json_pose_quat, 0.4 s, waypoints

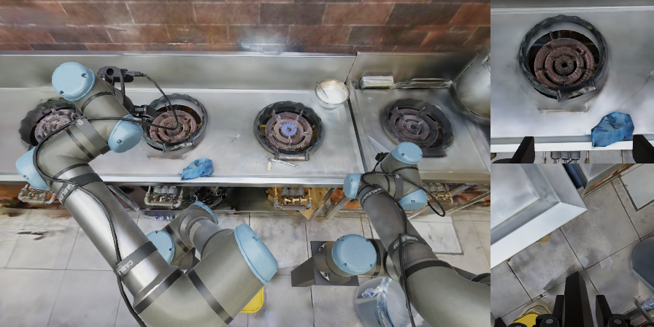R 260 -452 91, 0 0 -100, -51 -86 0, 31. L 374 376 416, 45 0 -89, -1 -100 0, 88. Camera -144 24 1051, 48 1 -87, 1 -100 0
{"right": {"position": [0.260, -0.452, 0.091], "rotation": [0.001, 0.964, -0.266, 0.003], "gripper": 0.031}, "left": {"position": [0.374, 0.376, 0.416], "rotation": [0.001, 0.972, -0.004, 0.234], "gripper": 0.088}}

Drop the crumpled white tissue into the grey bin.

{"right": {"position": [0.345, -0.308, 0.103], "rotation": [0.002, 0.989, -0.150, 0.003], "gripper": 0.030}}
